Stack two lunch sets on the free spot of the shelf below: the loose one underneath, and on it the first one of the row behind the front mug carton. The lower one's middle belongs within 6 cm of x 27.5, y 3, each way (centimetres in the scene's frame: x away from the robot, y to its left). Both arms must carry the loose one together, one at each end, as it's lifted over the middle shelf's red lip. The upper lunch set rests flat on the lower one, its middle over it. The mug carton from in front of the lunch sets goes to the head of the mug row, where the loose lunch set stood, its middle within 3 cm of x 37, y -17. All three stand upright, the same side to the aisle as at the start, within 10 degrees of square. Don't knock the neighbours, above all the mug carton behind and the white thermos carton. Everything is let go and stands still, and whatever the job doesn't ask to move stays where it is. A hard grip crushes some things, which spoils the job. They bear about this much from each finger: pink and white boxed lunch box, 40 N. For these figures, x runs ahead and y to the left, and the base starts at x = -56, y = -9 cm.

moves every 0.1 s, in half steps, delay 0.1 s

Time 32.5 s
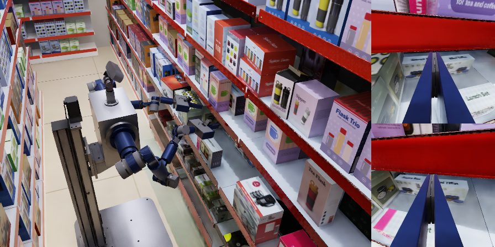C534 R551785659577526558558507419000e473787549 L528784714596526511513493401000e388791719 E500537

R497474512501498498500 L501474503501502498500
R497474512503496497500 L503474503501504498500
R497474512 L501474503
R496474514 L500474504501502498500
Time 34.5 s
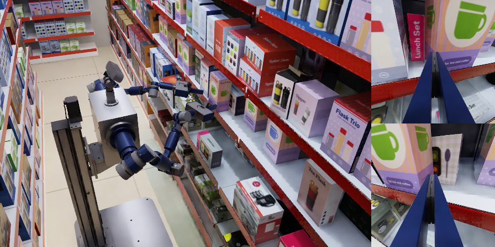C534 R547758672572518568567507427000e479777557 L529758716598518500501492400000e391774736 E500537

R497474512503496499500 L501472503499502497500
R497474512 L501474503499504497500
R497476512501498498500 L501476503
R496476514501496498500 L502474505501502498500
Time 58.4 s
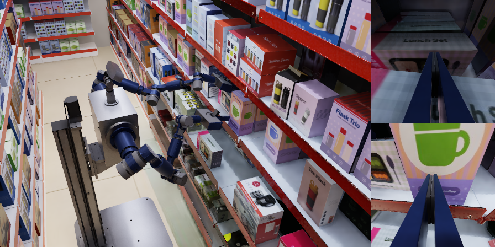C534 R563756637585525545546504411000e483783549 L584743703583543534538500408000e455741684 E500537

L483510514
L478508515
L478510515
L481510514e494520498
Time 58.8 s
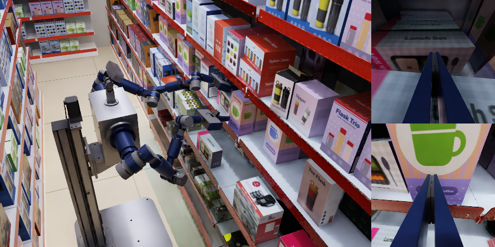C534 R563756636586525545546504411000e483783548 L582743703584544533537499407000e455745686 E500537

L486498511e501504494
L493486506
L496484505
L497480503
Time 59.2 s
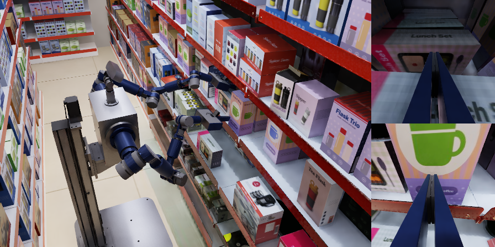C534 R563756636586525545546504411000e483783548 L579743705583545533538499407000e455746686 E500537

L496476505
L496474505501502498500
L488484508500504496500
L479496513501504492500
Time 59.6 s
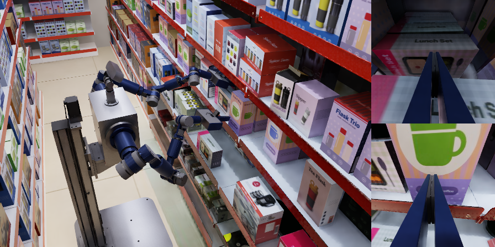C534 R563756636586525545546504411000e483783548 L578738706583545532537499407000e454745687 E500537

L474504515501504492500
L474506515501504492500
L485504509e488530502
L485506509502502496500e489528500
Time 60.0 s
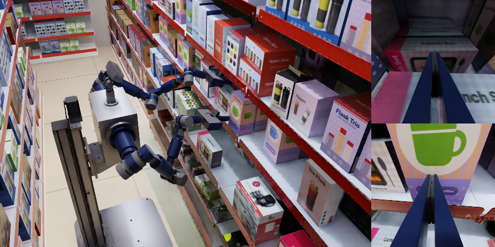C534 R563756636586525545546504411000e483783548 L573738709587539531534498406000e451754691 E500537

R499500502 L480502511501504494500
L477504514501506492500
L474504515501504492500
L474504515501504492500
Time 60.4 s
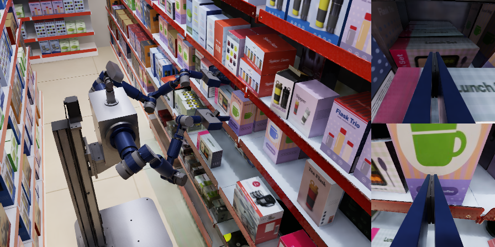C534 R563756636586525545546504411000e483783548 L569738711589535528531497405000e447760692 E500537

L477504514501504492500
L484504511
R498502510 L486504511502502496500
R496502518 L483502519502504496500
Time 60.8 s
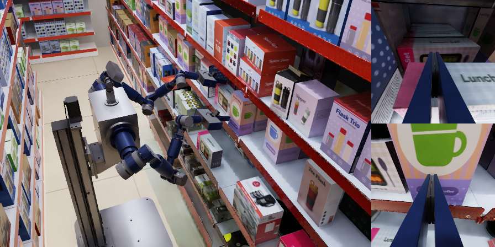C534 R563756636586525545546504411000e483783548 L565738713591531527529497404000e444766695 E500537

R496500520 L482504522502502496500
R496498520 L482500522501502494500
R496500520 L480502520
R496500518 L483504519502502496500
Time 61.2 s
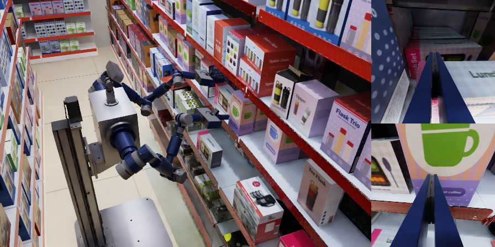C534 R563756639586526545545504411000e482781551 L561738717593527525527497404000e440769699 E500537

R496500520 L490502518
R496500524 L492502518
R494500524500502500500 L493500517
R496500520 L495502515
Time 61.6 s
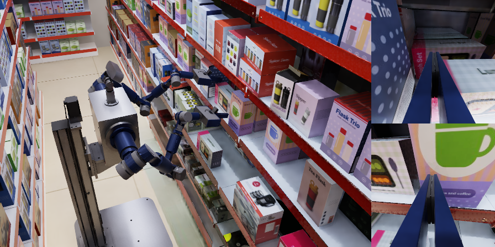C534 R562756644586526544545504411000e481779554 L558738721594525524526497403000e437771702 E500537

R496500520 L496502514
R496500518 L495500511
R495498515 L495500511
R497498512 L496500509
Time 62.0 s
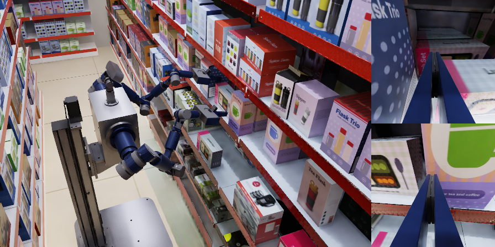C534 R561756648586526544545504411000e480777557 L557738724594525524526497403000e436771703 E500537

R499500513 L496500509
R499500513 L497500507
R499500508 L498500506
R498500506 L498500504
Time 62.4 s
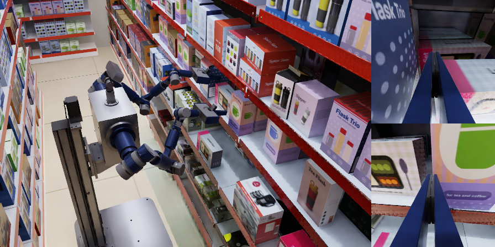C534 R561756651586526544545504411000e480775558 L557738726594525524526497403000e435771705 E500537

R498500506 L499502506
R499500508 L499502506
R499500508 L498500506
R499500508 L498500506
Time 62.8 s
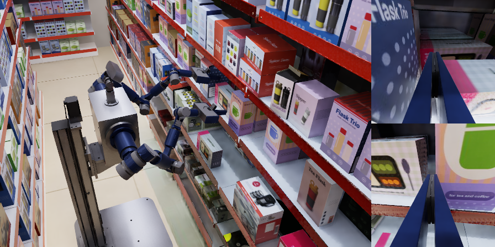C534 R560756652586526544545504411000e479775559 L556738727594525524526497403000e435771705 E500537

R499500508 L498500506
R499500508 L498500506
R499500508 L498500506
R499500508 L498502506
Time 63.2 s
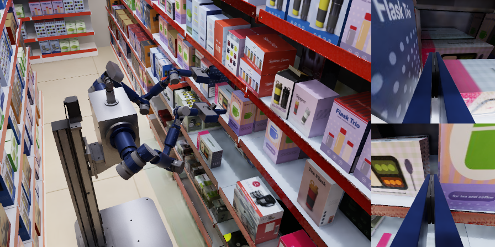C534 R560756654586526544545504411000e479774560 L556738728594525524526497403000e434771706 E500537

R499500508 L498502506
R499500508500502500500 L498500506
R498500506 L498500506
hold
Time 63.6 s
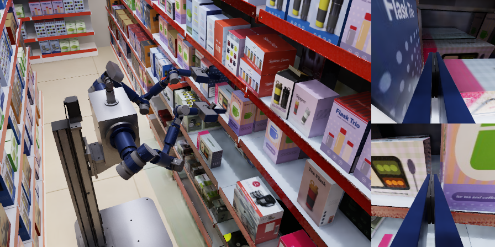C534 R560756655586526544544504410000e478773561 L556738729594525524526497403000e434771706 E500537

hold
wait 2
R511502505 L503510499
R523502508 L504520500
R526500509 L504524500
